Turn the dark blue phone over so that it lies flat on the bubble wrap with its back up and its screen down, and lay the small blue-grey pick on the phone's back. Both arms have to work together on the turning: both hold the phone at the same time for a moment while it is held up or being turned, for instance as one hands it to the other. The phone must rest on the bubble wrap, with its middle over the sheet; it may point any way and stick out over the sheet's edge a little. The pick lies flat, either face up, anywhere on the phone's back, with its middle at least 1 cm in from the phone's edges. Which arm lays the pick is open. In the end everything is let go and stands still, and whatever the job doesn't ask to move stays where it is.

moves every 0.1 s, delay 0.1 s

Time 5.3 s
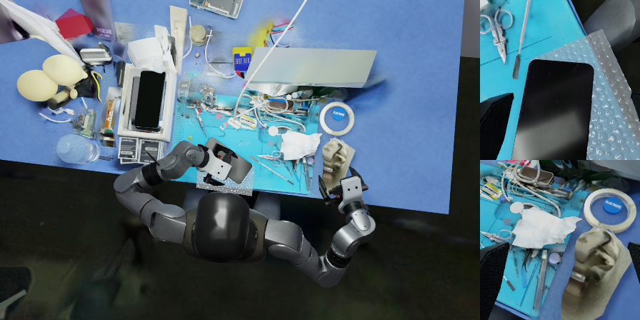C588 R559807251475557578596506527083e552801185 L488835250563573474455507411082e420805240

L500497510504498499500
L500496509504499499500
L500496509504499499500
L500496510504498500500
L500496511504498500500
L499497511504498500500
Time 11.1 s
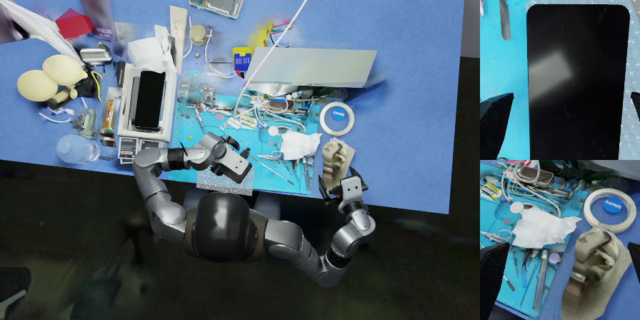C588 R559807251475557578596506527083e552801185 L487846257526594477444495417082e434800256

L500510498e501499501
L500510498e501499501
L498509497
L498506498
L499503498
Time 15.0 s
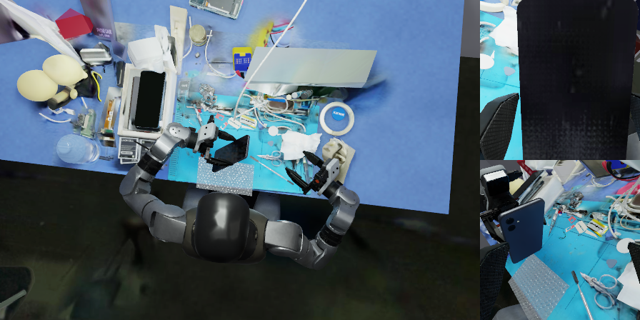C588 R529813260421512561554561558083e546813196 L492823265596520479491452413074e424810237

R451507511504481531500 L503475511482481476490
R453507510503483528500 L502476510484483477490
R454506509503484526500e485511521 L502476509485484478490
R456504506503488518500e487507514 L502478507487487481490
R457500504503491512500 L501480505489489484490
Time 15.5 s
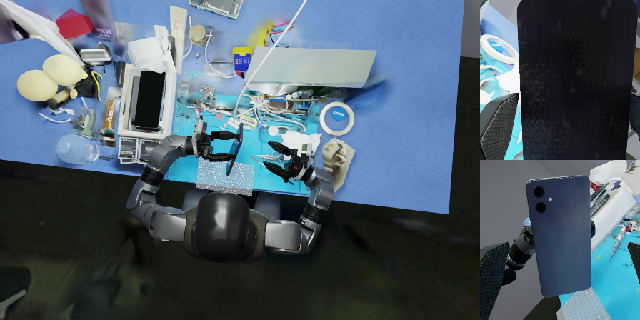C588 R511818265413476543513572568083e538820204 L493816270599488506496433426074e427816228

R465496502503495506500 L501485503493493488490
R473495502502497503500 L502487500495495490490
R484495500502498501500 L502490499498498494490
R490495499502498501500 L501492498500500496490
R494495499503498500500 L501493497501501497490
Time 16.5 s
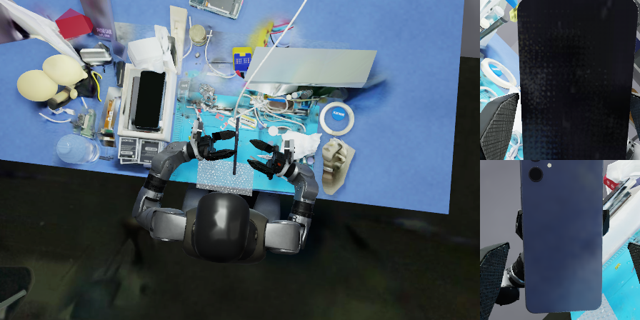C588 R502818266413472541509573568083e534821205 L493813271596479516496428431074e429819224

R495494499502498501500 L501495496
R495494499502498501500 L501495496
R495494499503498501500 L501495496
R496495499502498501500 L502496497
R496495499502498501500 L502496497
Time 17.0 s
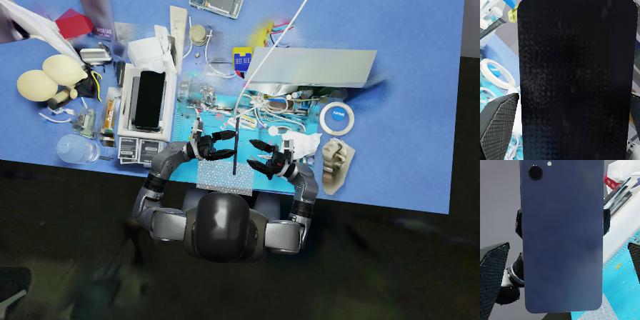C588 R502818266413473540509573568083e534821205 L493813271596478516495427431074e429819224

R496495499502498501500 L501496497
R497495499 L501496497
R497495500 L502496497
R497495500 L502497497
R497495499 L502497497
R497496499 L501497497
R497496499 L502497497
R497496499 L502497497
R497496499 L501497497
R497496499 L502497497
R498496499 L502497497
R498497500 L502497497
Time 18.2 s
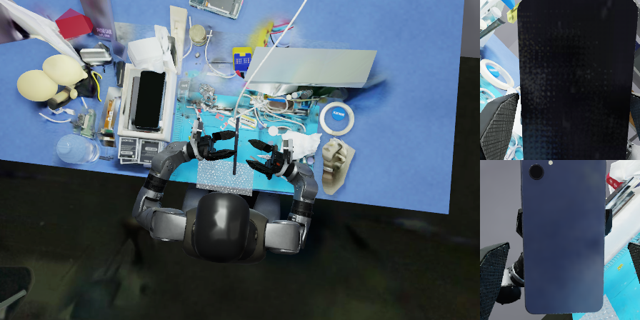C588 R501817266412472539508572569083e534821205 L493812271596478516495427431074e429819224

R499498500 L501497497
L502497497
L501497497
L501497497
R494499502 L501497498
R488499505500499501500 L501497498
R485500506 L501498498
R485502505500498499500 L501497498
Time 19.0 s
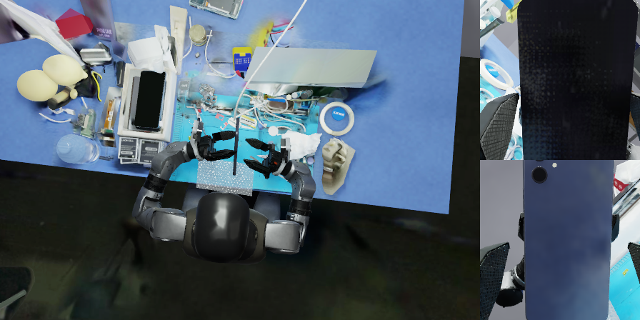C588 R498816267412470538506571570083e533822206 L493812271596478516494427432074e429819224

R487504503 L501498498
R488503502 L501498498
R490502501 L501498498
R490502501 L501498498
R492501501 L501498498
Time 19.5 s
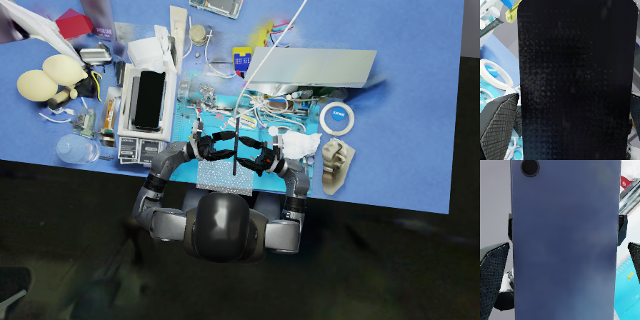C588 R494817268412470536505571570083e530822208 L493812271596478516494427432074e429819224

R494501501 L501498498
R497501500 L501498499
R498501500
R498501500
R498502500
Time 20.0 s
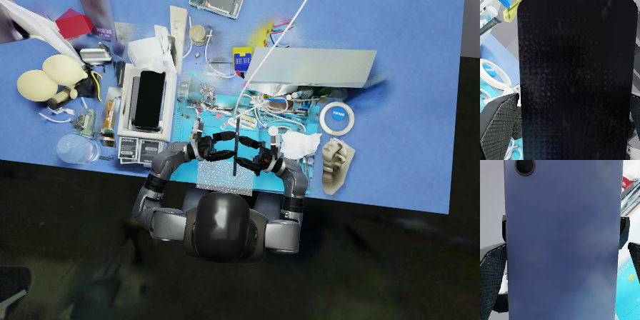C588 R492816268412471536505571570083e530822208 L493812271596477515493427432074e429819224

R499502500500501500460
R499501500500501500460
R499503501499501499460
R499503501499501499460
R499503501499501499460
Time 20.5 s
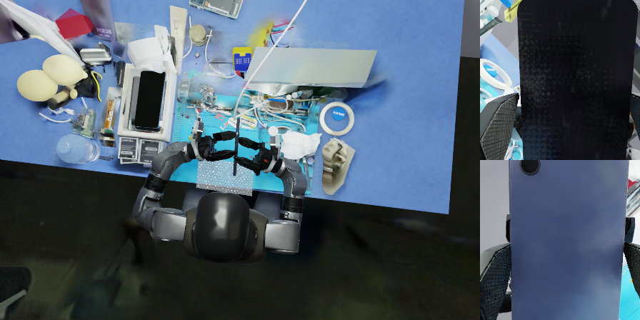C588 R492816268412469536504571571075e529822208 L493812271596477515494427432074e429819224

R499503501
R499503501
R499503501
R499503501
R499503501
R499503501
R500503501
R500502501
R500502501 L500499500501500500514
R499502501 L500499500501500500509
R499502501 L500499500501500500507
hold
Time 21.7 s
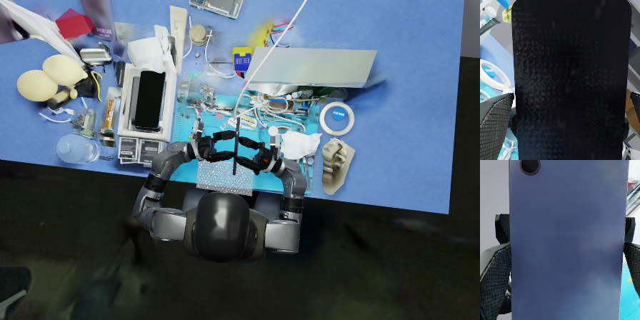C588 R492816268412470537506571571075e529822207 L493812271596477515493428431082e428818224

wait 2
L489499501
L478498501
L463497503503501507500
R503501502 L454497505507501512500
R503500499503498496490 L458504507511502523500
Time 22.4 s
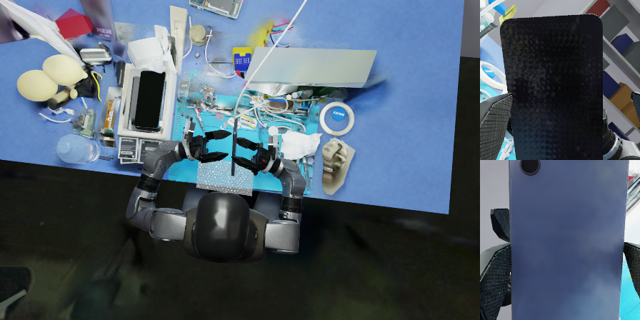C588 R491818268411473537506573568075e529822208 L485810270597478511493431428082e424815224

R499497496507494493490 L465508508513502528500
R497501493510490485490 L469513510515502533500
R494504491512487480490 L470512510516502533500
R493506489514484475490 L469512511517502533500
R493508489515483474490 L468512511518502533500
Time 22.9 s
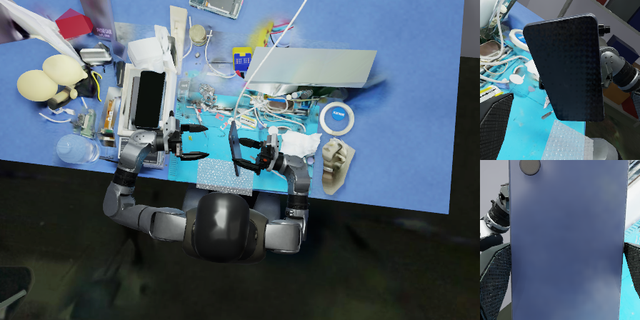C588 R491821266403492524514562577075e536821211 L471811271598519501510453412082e412801228

R493509489514482473490 L467511512519502533500
R493510489514483473490 L466509513519501533500
R494510489514483473490 L467508514519501532500
R495510489514484473490 L467507514519501531500
R496511490514484472490 L474514513516500525500
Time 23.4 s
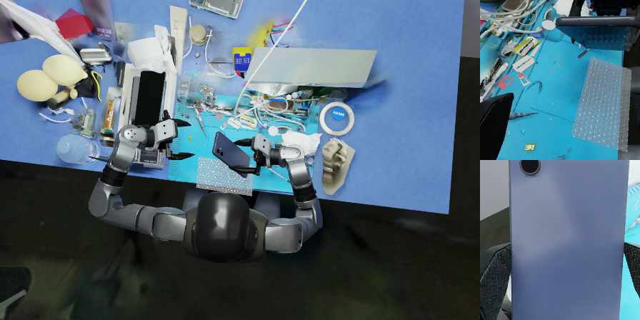C588 R488825262405531500513538591075e544816220 L460814273581559502515484402082e408790229

R496511491514484472490 L481520513513498520500
R496512491514484471490 L488522512508496512500
R497512491513485471490 L491521510504495508500
R499513491513485471490 L492514509502495504500
R500513492513486471490 L491508509502495504500
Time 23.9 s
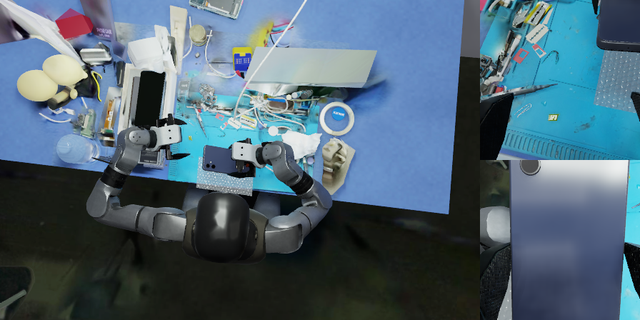C588 R486829258425566489501518598075e547810232 L459820273572569506513495401082e407788229

R500515494513487473490 L490504510502494504500
R500516494512488475490 L489503510502494504500
R501523494509492482490 L489503510502494503500
R501529495507496488490 L489503510502494503500
R501526498504499494490 L489502510502494503500
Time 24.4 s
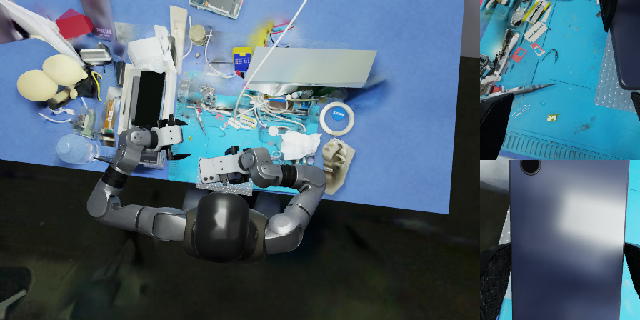C588 R486839252457590489485505599075e543803244 L459821273572569506512495401082e407789229

R499519502504500498490 L489502511502494504500
R499508505504500500490 L489502511502494504500
R498501507504501501490 L489502511502494504500
R498497508503501501490 L489503510502494504500
R499496508503501501490 L489503510502494504500
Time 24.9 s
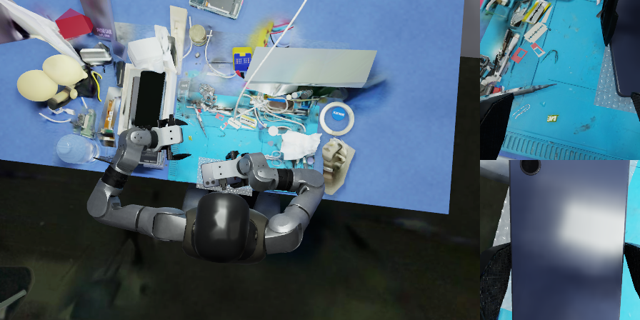C588 R486844251459591489484504599075e542806242 L459821273572569506513496401082e407789229

R499496507 L491502508502495503500
R498496507503501501490 L491501508501496502500
R498496507503501501490 L491501507501496502500
R498496507503501501490 L492501507501496502500
R498496507503501501490 L493501506501497502500
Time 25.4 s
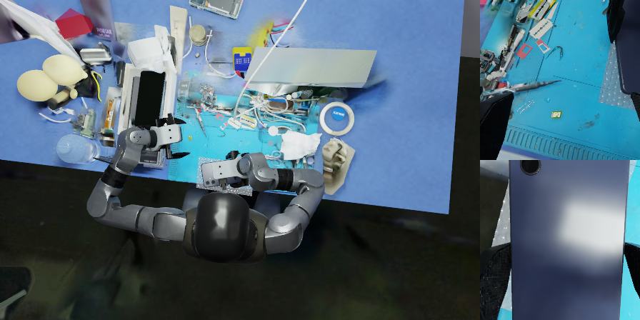C588 R486844251459591489484504599075e542806242 L458822274571570508515496401082e407789229

R498496507503501501490 L493501507502497502500
R499497507 L493501507502497502500
R499497506 L493501506501496502500
R498497506 L493501506501496502500
R498496506 L493501506501496502500
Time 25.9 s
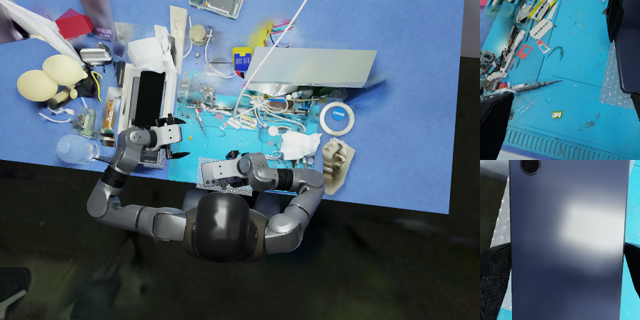C588 R486844251459591490485504599075e542806242 L458822274571570508514497401082e407789229

R498497506 L493501506501497502500
R499497506 L493501506501497502500
R499497506 L493501506501497502500
R498497506 L493501506501496502500
R498497506 L493501506501496502500
R498497506 L494501505501497502500
R499497506 L495501505501497502500
R499497506 L495501504501497502500
R499497506 L495501505501497502500
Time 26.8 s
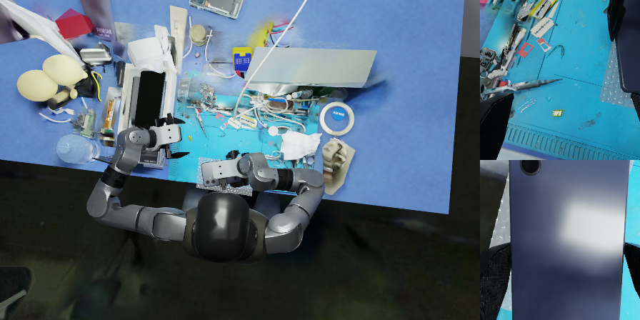C588 R486844251460591490485504599075e542806242 L458822274571570509515497401082e407789229

R498496505 L495500504
R498496505 L495500504
R498496506 L495500504
R499497506 L496500504
R498498506 L496501504
R496500506502502501490 L496501504
R496502505502502501490 L496500504
R496502504502503501490 L496500504
R497503504501503500490 L496501503
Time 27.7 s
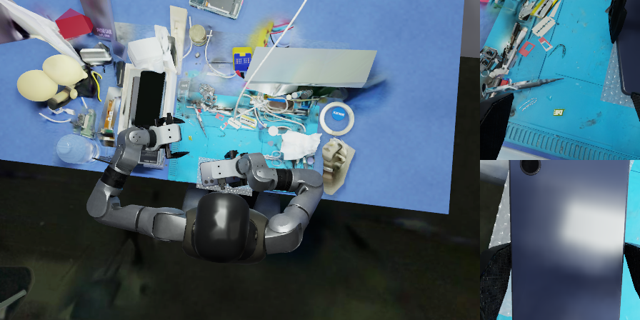C588 R485845251459591491486503599075e541806242 L457822275571570509516497401082e407789229

R497503505501503500490 L496501503
R497503504501503500490 L496501503
R497503504502503500490 L496500504
R496503504502503500490 L495500504
R497503504502503500490 L496500503
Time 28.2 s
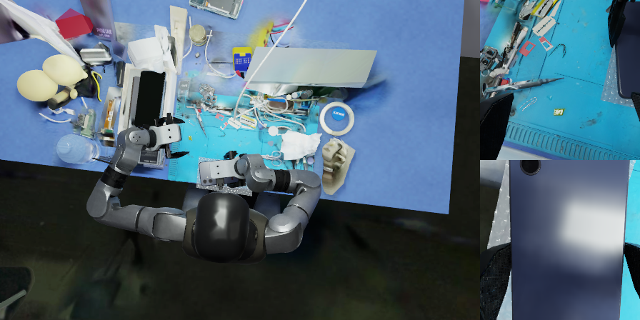C588 R483847251459591492489503599075e540808241 L457822275570570509516497401082e407789229

R497504504502503500490 L496500503
R497503504501503500490 L496501503
R498503504 L496501503
R499503504 L496501503
R499504504 L497500503
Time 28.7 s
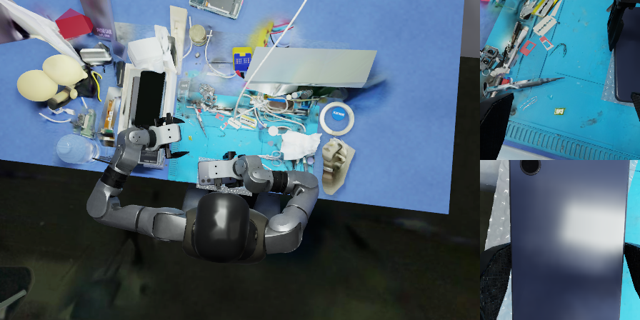C588 R483849251459591493492504600075e539809240 L457822275570570510516497401082e407789229

R499504504 L497500503
R499504504 L497500502
R499503504 L497500502
R499504504 L498500502
R500505504 L498500502
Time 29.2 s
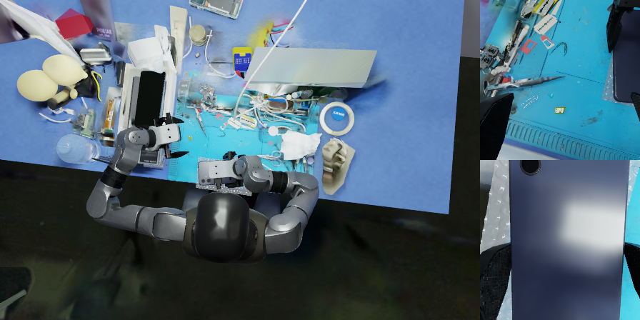C588 R482850251458591493491504600075e539810239 L457822275570571510517497401082e407789229

R500500500500500500490 L498500502
R500500500 L498500502
R501499500 L498500502
L498500502
R501500501500500500514 L498500502
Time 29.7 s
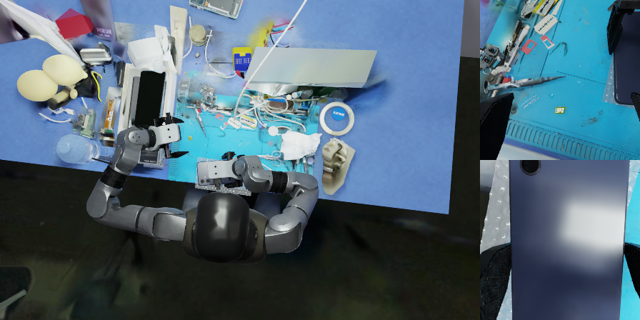C588 R482850251458590493490503599075e539810239 L457822275570571510517497401082e407789229

R501500502501500500508 L498500502
R500500502501500500507 L498500502
L498500502
L498500502
L498500502
